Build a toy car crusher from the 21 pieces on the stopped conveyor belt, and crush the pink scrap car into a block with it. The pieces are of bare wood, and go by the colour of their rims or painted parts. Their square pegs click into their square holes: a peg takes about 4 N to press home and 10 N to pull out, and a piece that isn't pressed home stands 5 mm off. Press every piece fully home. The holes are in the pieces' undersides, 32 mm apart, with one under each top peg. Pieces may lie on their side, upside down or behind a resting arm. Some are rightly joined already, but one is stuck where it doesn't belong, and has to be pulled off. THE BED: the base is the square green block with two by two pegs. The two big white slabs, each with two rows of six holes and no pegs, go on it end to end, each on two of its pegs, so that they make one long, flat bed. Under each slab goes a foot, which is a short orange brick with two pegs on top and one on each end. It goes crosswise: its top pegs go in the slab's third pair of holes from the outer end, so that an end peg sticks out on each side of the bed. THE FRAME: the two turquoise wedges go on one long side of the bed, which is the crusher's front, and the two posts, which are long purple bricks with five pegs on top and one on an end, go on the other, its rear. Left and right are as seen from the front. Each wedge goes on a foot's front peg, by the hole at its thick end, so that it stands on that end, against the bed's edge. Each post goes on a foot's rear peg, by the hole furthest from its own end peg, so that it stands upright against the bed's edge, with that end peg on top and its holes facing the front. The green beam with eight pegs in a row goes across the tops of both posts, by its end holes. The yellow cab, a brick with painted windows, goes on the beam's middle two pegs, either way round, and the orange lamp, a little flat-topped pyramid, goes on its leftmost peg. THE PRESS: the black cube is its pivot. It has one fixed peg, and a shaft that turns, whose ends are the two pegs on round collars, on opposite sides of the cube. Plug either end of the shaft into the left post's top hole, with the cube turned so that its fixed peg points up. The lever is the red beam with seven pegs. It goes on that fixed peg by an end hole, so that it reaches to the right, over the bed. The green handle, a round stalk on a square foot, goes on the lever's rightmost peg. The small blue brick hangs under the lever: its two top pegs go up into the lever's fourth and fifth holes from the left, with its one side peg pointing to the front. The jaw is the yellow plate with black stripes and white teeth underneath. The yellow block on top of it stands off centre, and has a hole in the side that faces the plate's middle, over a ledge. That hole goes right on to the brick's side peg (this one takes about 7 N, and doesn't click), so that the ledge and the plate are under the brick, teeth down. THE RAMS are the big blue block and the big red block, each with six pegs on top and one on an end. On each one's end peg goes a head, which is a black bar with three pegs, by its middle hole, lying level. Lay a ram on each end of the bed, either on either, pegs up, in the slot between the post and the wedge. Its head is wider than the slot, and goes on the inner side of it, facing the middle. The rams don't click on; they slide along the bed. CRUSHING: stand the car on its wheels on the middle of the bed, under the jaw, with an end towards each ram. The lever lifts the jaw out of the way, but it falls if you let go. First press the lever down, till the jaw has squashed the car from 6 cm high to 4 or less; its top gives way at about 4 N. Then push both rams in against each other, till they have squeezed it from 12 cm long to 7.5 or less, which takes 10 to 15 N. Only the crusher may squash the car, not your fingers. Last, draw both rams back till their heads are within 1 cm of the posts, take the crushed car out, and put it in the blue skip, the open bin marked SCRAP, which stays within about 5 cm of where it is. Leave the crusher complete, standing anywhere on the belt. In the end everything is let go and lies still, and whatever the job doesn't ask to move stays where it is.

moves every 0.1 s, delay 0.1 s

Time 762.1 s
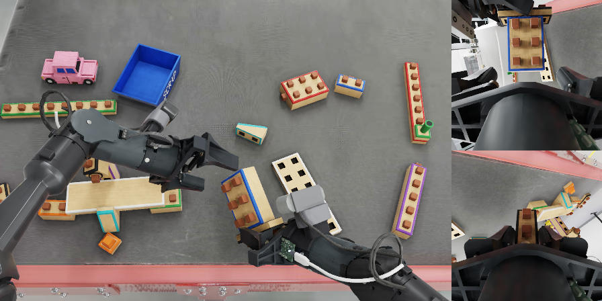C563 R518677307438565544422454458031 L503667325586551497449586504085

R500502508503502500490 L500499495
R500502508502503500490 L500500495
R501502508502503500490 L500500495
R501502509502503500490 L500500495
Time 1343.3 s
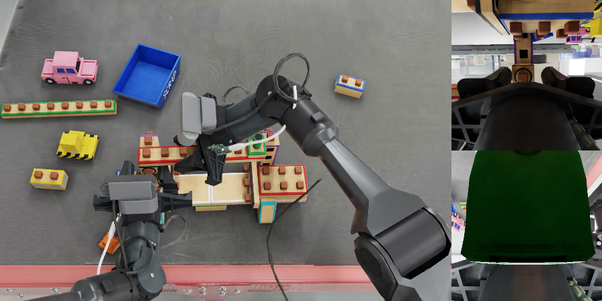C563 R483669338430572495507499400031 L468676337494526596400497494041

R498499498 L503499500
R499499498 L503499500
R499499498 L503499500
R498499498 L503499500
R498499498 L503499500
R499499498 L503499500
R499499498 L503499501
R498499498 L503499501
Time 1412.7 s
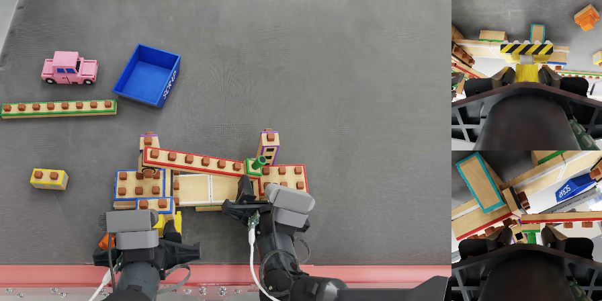C563 R522684332488538592409458505041 L474680308502566575400507496031

R503470509515500497500 L498492507505501503490
R503471510514500497500 L498492507505501503490
R503471510514500496500 L498492507505501502490
R503471509514499496500 L499492507505501502490
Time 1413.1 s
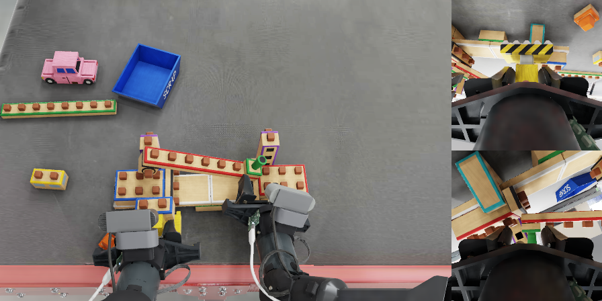C563 R522684332488537592409458505041 L474680309502566575400507496031

R502471509514499497500 L499493506505501502490
R502471509514500497500 L499494506504501502490
R502471509514499497500 L499495505504501502490
R502471509514499497500 L499495505503501502490
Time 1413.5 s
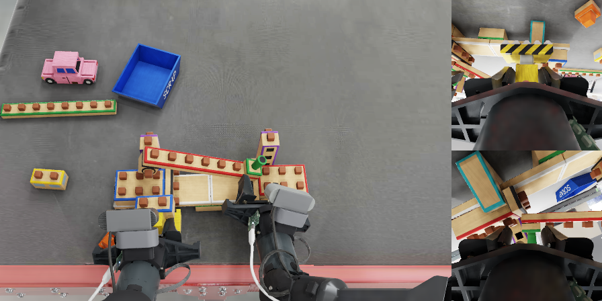C563 R522684332488537592409458505041 L474679309502565576400507497031

R502471509514500497500 L498495505503500502490
R502471509514499497500 L498495504503500502490
R502471509514499497500 L499495505503500502490
R502471509514500497500 L499495505503501501490
R502471509514499497500 L499496504503501501490
R502471509514499497500 L499496504503501501490
R502471509514500497500 L499495504503501501490
R502471509514499497500 L500495504503501501490
R502471509514499497500 L500496504503501502490
R500500500500500500500 L499496504503501501490
L499495504503501501490
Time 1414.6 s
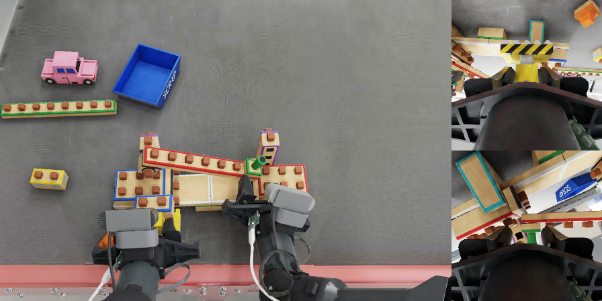C563 R522685331488540591410458506041 L474679309501565576400506497031

R501494503503500499500 L500496504503501501490
R502483508509500497500 L500496504503501501490
R502478510512499496500 L499496504503501501490
R502477510512499496500 L499496504503501502490
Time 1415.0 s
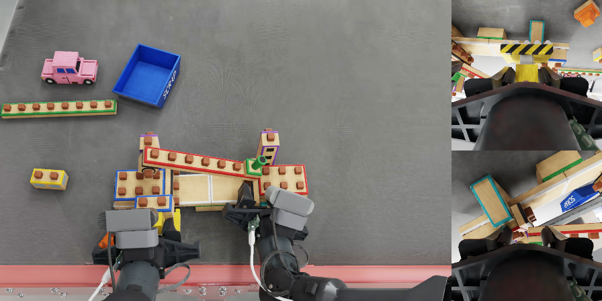C563 R522689329488547588411457511041 L474679309501565576400506497031

R502477510512499496500 L500495504503501502490
R502477510512499496500 L500495504503501502490
R502477510512499496500 L499495504503501501490
R502477511512499496500 L499496504503501501490
R502477510512499496500 L500496504503501501490
R502476510512499496500 L500495504503501501490
R502476510512499496500 L499495504503501501490
R501477511512499496500 L499496504503501502490
R501476511513499497500 L500496504503501501490
R502476510513499497500 L500495504503501501490
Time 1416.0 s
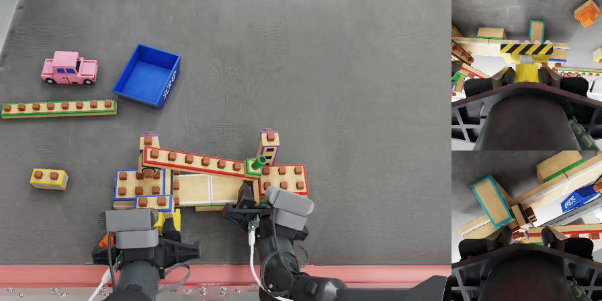C563 R522689329488547588410457511041 L474679309501565576400506497031

R502476510512499497500 L499495504503501501490
R501476511512499497500 L499496504503501502490
R501476511513499497500 L500496504503501501490
R501476510513499497500 L499495504503501501490
R501476510512499497500 L499495504503501501490
R501476511512499496500 L499496504503501502490
R501476511513499497500 L500496504503501501490
R501476510513499497500 L500495504503501501490
R501476510512499497500 L499495504503501501490
R501476511512499496500 L500496504503501501490
R501476510513499497500 L500496504503501501490
R501476510513499497500 L499495504503501501490
R501476510512499497500 L499496504503501502490
R502466515518498495500 L499496504503501502490
R503455520524498493500 L500495504503501501490
R504444523529498492500 L500495504503501501490
R504438523532498492500 L499496504503501501490
R504436521532498493500 L499496504503501501490
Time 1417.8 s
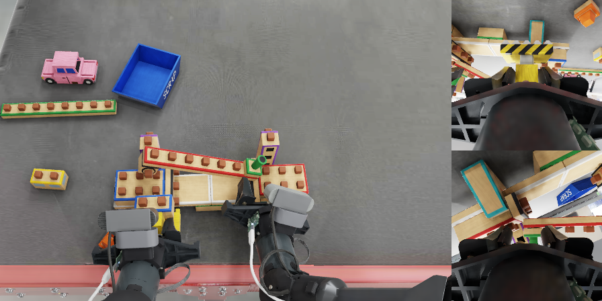C563 R522683332488536592409459504041 L474679309501565576400506497031

R503436519532498494500 L500496504503501501490
R502446514526499496500 L500496504503501502490
R501456509521499497500 L499495504503501502490
R501463507518500498500 L499495504503501502490
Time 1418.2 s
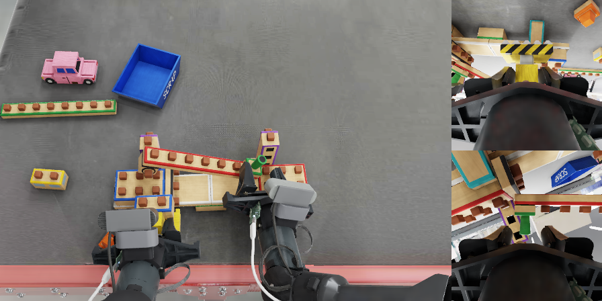C563 R522676336487525596408462497041 L474679309501565576400506497031

R501464506517500498500 L500495504503501501490
R501464506517500498500 L500496504503501501490
R500465506516499498500 L499496504503501501490
R500465506516499498500 L499495504503501501490
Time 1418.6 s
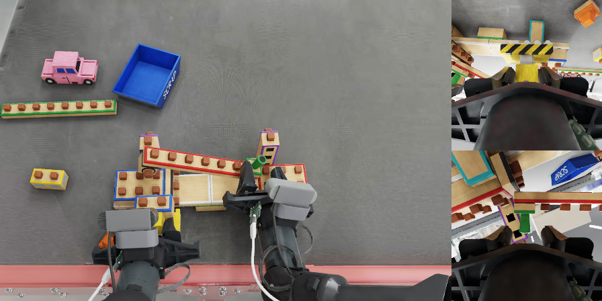C563 R522676336487524596407462497041 L474679309501565576400506497031

R500466506516499498500 L500495504503501502490
R500466506516499498500 L500496504503501502490
R500466506516500498500 L499495504503501501490
R501466506516500498500 L499495504503501501490
R501466506516499498500 L500496504503501501490
R501466506516500498500 L499496504503501501490
R501466506516500498500 L499495504503501501490
R500466505516499498500 L500495504503501502490
R500500500500500500500 L500496504503501502490
L499496504503501501490
R500493502503500499500 L499495504503501501490
R501481505510500498500 L500495504503501501490
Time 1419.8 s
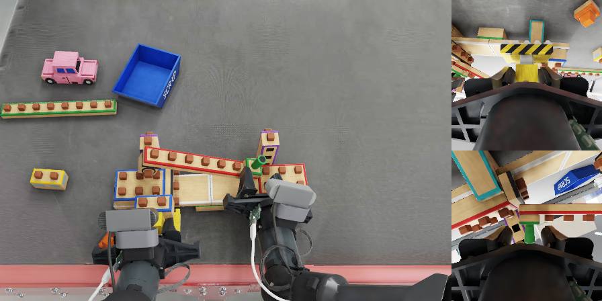C563 R522681335488533594408461502041 L474679309501565576400506497031

R501475507513499497500 L500496504503501501490
R501473507513499497500 L499496504503501501490
R501473508513499497500 L499496504503501501490
R501473508513499497500 L500496504503501502490
R501472508514499497500 L500496504503501502490
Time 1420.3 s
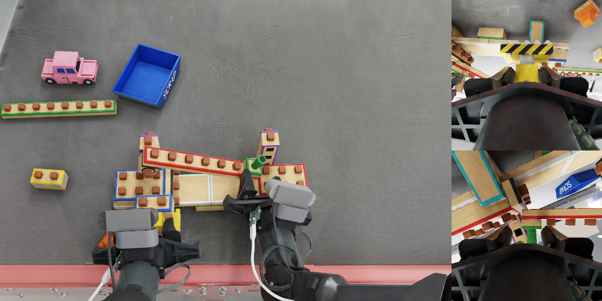C563 R522683334488535593408460503041 L474679309501565576400506497031

R501472508514499497500 L499495504503501502490
R501472508514499497500 L499495504503501501490
R501472508514499497500 L500496504503501501490
R501472508514499497500 L499496504503501501490
R501472508514499497500 L499495504503501501490
R501472508514499497500 L500495504503501502490
R501474507513500498500 L499496504503501502490
R501478505511500498500 L499496504503501501490
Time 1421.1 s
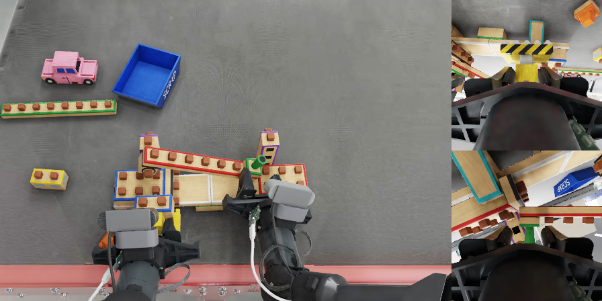C563 R522681335487531594408461500041 L474679309501565576400506497031

R501483504508500499500 L500496504503501501490
R501486503507500499500 L500495504503501501490
R501486503506500499500 L499496504503501502490
R501487503506500499500 L499496504503501502490
R501487503506500499500 L499496504503501501490
R501487503506500499500 L499495504503501501490
R501487503506500499500 L499496504503501501490
R501487503506500499500 L500496504503501501490
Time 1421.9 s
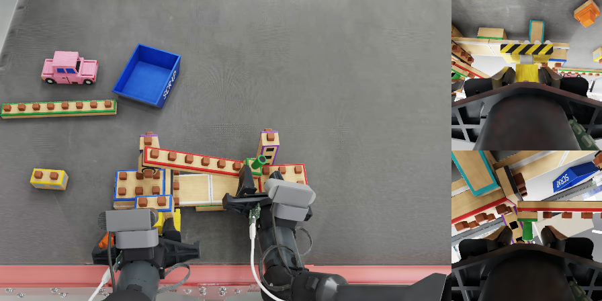C563 R522679335487528595408462499041 L474679309501565576400506497031

R501488502505500499500 L500496504503501501490
R501491501504500500500 L499495504503501502490
R501494501 L499495504503501502490
R500496501 L500496504503501502490
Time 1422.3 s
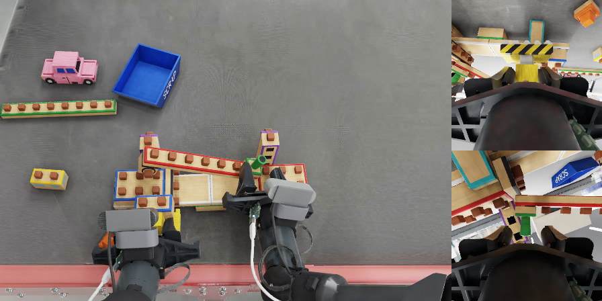C563 R522677336487525596407463497041 L474679309501565576400506497031

R501497500 L499496504503501501490
R501497500 L499495504503501501490
R501497500 L500496504503501501490
R501497500 L500496504503501501490
R501497500 L499496504503501501490
R501497500 L499495504503501502490
R501497500 L500496504503501502490
R501498500 L500496504503501501490
L499495504503501501490
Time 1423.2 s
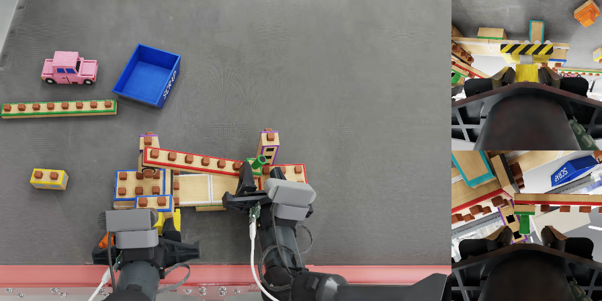C563 R522676336487524596407463497041 L474679309501565576400506497031

L499495504503501502490
L500496504503501502490
L500496504503501501490
L499495504503501501490
L499495504503501501490
L500496504503501501490
L500496504503501501490
L499496504503501501490
L499495504503501502490
L499496504503501502490
R500500501 L500496504503501501490
R500501503 L500495504503501501490
R499504508498501501500 L499496504503501501490
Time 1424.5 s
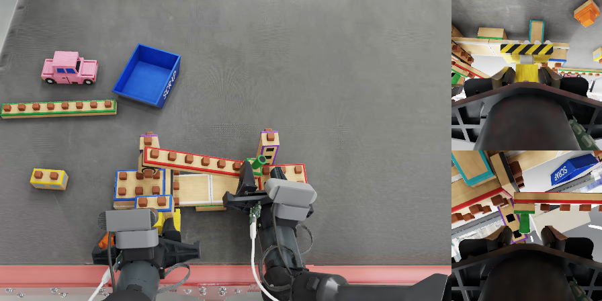C563 R522676336487523596407462497041 L474679309501565576400506497031

R499506511497501502500 L499496504503501502490
R497508512497501502500 L499496504503501502490
R495508509 L500495504503501501490
R494507508 L500495504503501501490
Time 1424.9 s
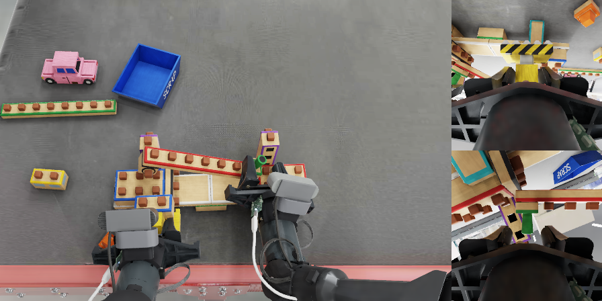C563 R523676339489524596408461499041 L474679309501565576400506497031

R495506509 L499496504503501501490
R495506510 L499496504503501501490
R495506508 L500495504503501501490
R495505508 L500495504503501502490
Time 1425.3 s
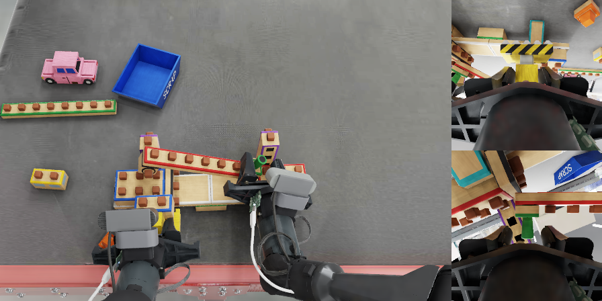C563 R522678341488524596408461499041 L474679309501565576400506497031

R496504508 L499496504503501502490
R496503507 L499495504503501501490
R496503504 L499495504503501501490
R496503503 L500496504503501501490
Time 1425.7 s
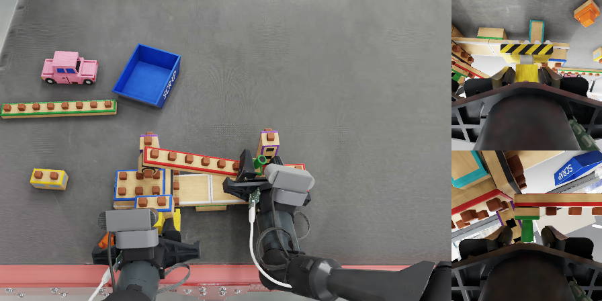C563 R522678343488525596408461499041 L474679309501565576400506497031

R497503502 L500496504503501501490
R497503502 L499495504503501501490
R497503502 L499495504503501502490
R497503502 L500496504503501502490
R497503502 L500496504503501501490
R497503502 L499495504503501501490
R497502502 L499495504503501501490
R499501501 L499496504503501502490
L500496504503501501490
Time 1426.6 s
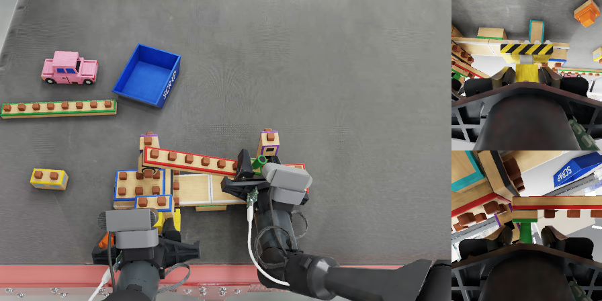C563 R521679343488525596408460499041 L474679309501565576400506497031

L499495504503501501490
L499496504503501501490
R500501501499500501495 L500496504503501501490
R500501501499500501495 L499495504503501501490
R500500501500500500495 L499496504503501502490
R499499500500500500495 L499496504503501502490
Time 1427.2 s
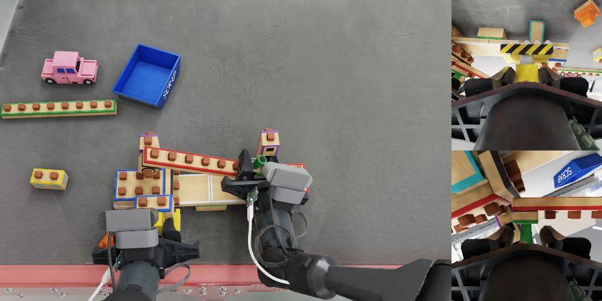C563 R521679343488526596408460499036 L474679309501565576400506497031

R499499500500500500495 L500495504503501501490
R499499500500500500495 L500496504503501501490
R500500500500500500495 L499496504503501501490
R500500500500500500495 L499495504503501501490
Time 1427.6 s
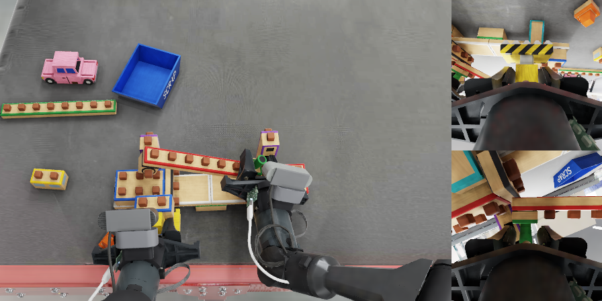C563 R521679343488526596408460499028 L474679309501565576400506497031

R500500500500500500495 L500496504503501502490
R500500500500500500495 L500496504503501502490
R500500500500500500495 L499495504503501501490
R500500500500500500495 L499495504503501501490
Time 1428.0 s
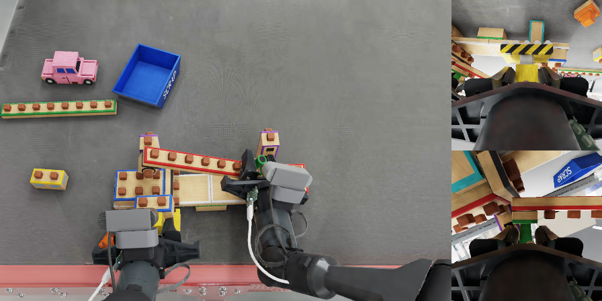C563 R521679343488526596408460499022 L474679309501565576400506497031

R500500500500500500495 L500496504503501501490
R500500500500500500495 L500496504503501501490
R499500500500500500495 L499495504503501501490
R500500500500500500495 L499495504503501502490
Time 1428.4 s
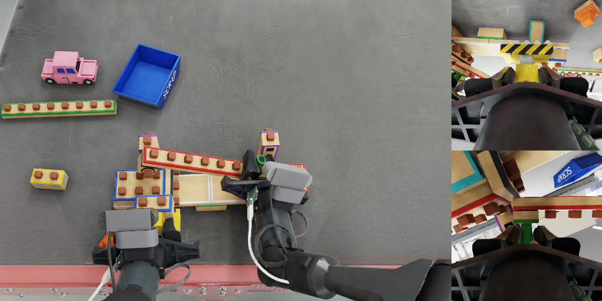C563 R521679343488526596408460499018 L474679309501565576400506497031

R500495500500500497495 L500496504503501502490
R500490501500500494508 L500496504503501501490
R499483501500500490500 L499495504503501501490
R499477500500500488500 L499496504503501501490
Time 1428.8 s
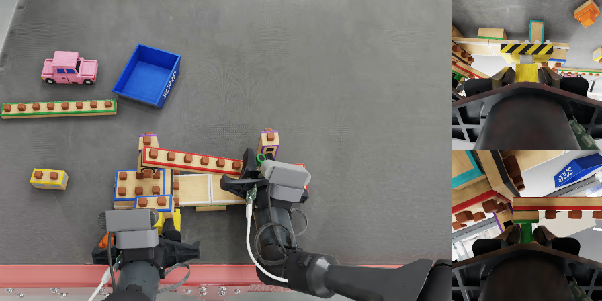C563 R521678344489527596407463499018 L474679309501565576400506497031

R498472499500500486500 L499496504503501502490
R496468499501499484500 L500495504503501501490
R493466499501498483500 L499495504503501501490
R491465498501498483500 L499495504503501501490
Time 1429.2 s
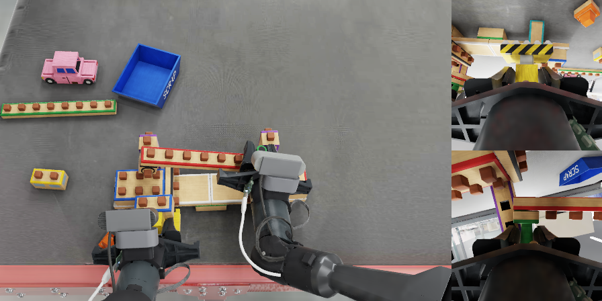C563 R521670344494528596402478500018 L474679309501565576400506497031

R489466498502498484500 L500496504503501501490
R488467498502497486500 L500496504503501501490
R487472498502496488500 L500496504503501501490
R487476498501496490500 L500495504503501502490
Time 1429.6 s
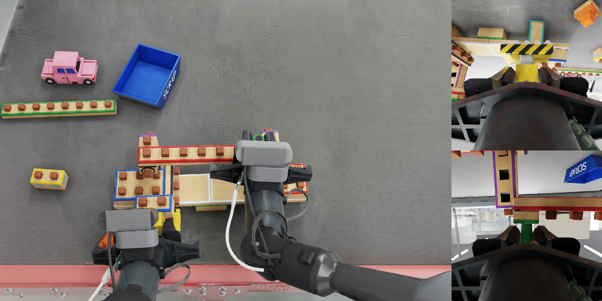C563 R519661345499527596400497500018 L474679309501565576400506497031

R489483497501496494500 L499495504503501502490
R491489498501496498500 L499496504503501501490
R492493498501496500500 L499497504
R492494498501496500500 L499497503
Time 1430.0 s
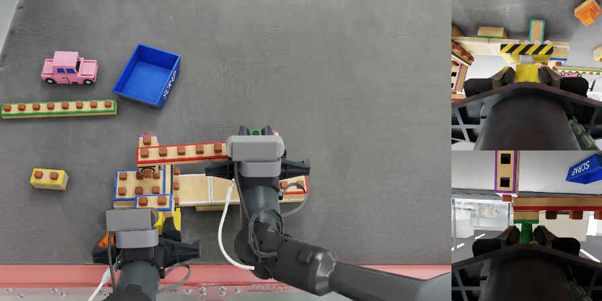C563 R518657344500527596400504499018 L474679310502564577400506497031

R492494498501496501500 L499497503
R492494498501496501500 L499498503
R492494498501496501500 L499498503
R492494498501496501500 L499498502
R492494498501496501500 L499498502
R492495499501496501500 L499498503
R492495499501496501500 L499498503
R493495499501496501500 L499498502
R493495499501496501500 L499498502
R492495499501496501500 L499498503
R492495499501496501500 L499498503
R493495499501496501500 L499498502
R492496498500490501500 L499498502
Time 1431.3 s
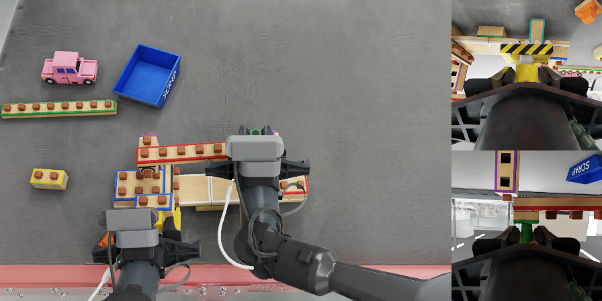C563 R518657344501527596400504499018 L474679310502564577400506497031

R490497498498484500500 L499498503
R489499497497479500500 L499498503
R489500497497478499500 L499498502
R489501497497478498500 L499498502
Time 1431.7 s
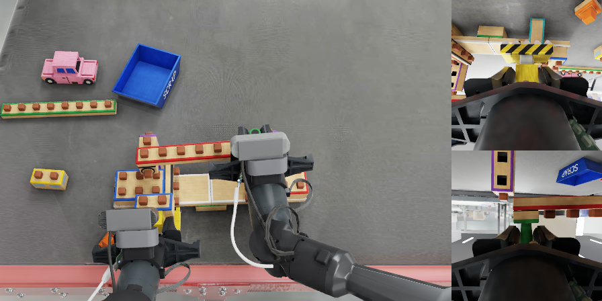C563 R517656344489529595401502487018 L474679310502564577400506497031

R489501496497479498500 L499498503
R489502495497480499500 L499498503
R489502494496480499500 L499498502
R490503494496481499500 L499498502
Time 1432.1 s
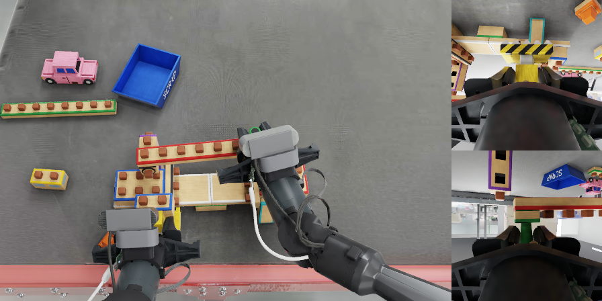C563 R516656345472532591405502470018 L474679310502564577400506497031

R490503493495481499500 L499498503
R490503492494482500500 L499498503
R490503491494482500500 L499498502
R489501491493482501500 L499498502
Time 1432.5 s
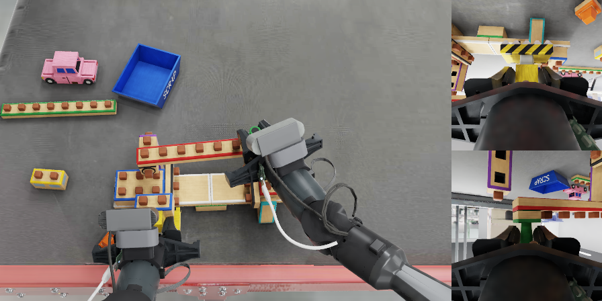C563 R516657345458537583411502454018 L474679310502564577400506497031

R489499491493483502500 L499498503
R488497491493483502500 L499498503
R488495491493483503500 L499498503
R488494490492483503500 L499498502
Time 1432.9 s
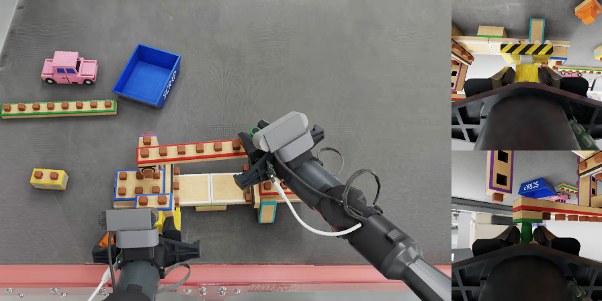C563 R515657344448541575418503442018 L474679310502564577400506497031

R487495489491483504500 L499498502
R487495490491483503500 L499498502
R487496491490483503500 L499498502
R488496492492488504500 L499498502
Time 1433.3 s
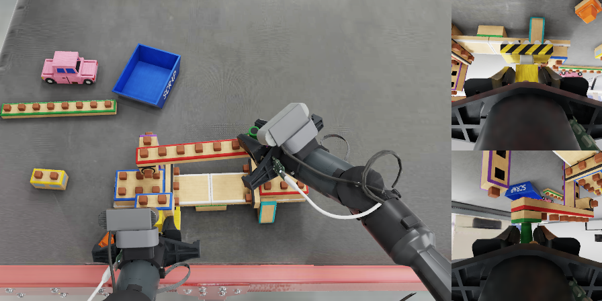C563 R514656343438546564429502429018 L474679310502564577400506498031

R489497492493492506500 L499498502
R490497493494496507500 L499498502
R490497494495497508500 L499498502
R489497494495498508500
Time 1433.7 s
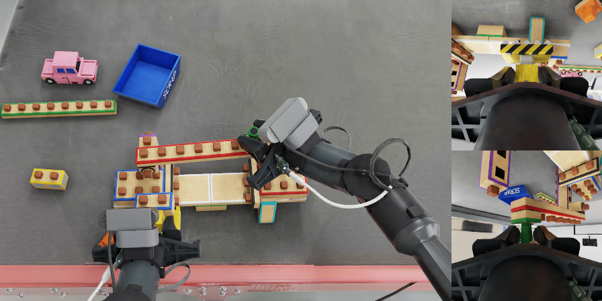C563 R514656343435549558434503425018 L474678310502563577400506498031

R489497494495498508500
R490497494495498509500
R491497495495499508500
R490497494494498508500
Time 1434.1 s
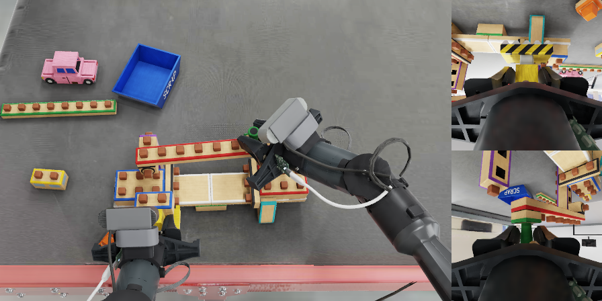C563 R514656343435549558435503424018 L474678310502563578400505498031

R490497494494499509500
R490497494494499509500
R490497494494498509500
R490497495494499509500
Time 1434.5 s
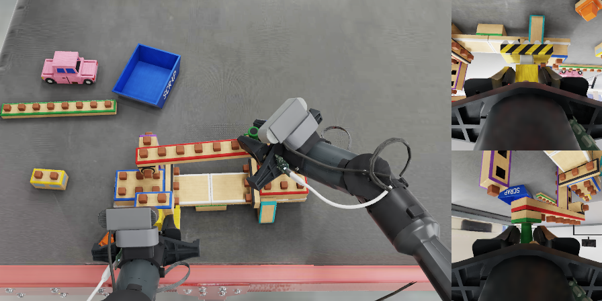C563 R514656343435549558435503424018 L474678310502563578400505498031

R489497494494498509500
R490497494494499509500
R490497494494499509500
R489497494494498509500
R490497495495498509500
R490497494494498509500
R490497494494499509500
R489497494494499509500
R490497495494499509500
